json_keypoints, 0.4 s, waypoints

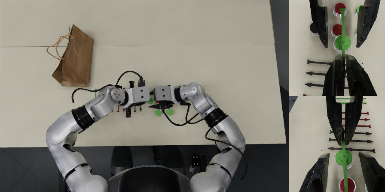R 276 -18 54, -7 82 -57, 100 8 -2, 37. L 274 11 61, 3 -59 -81, -100 -9 3, 3. Camera 149 7 860, 18 0 -98, -2 -100 0
{"right": {"points": [285.0, -115.6, 122.7, 247.8, -19.9, 54.3, 304.9, -15.6, 53.3]}, "left": {"points": [270.5, 81.3, 158.6, 262.1, 10.1, 61.7, 284.9, 12.1, 61.0]}}

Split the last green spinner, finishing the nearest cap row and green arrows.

{"right": {"points": [285.0, -114.5, 123.3, 249.4, -19.0, 54.6, 302.7, -14.7, 53.8]}, "left": {"points": [271.5, 80.4, 161.3, 264.8, 8.9, 64.7, 284.7, 10.6, 64.1]}}
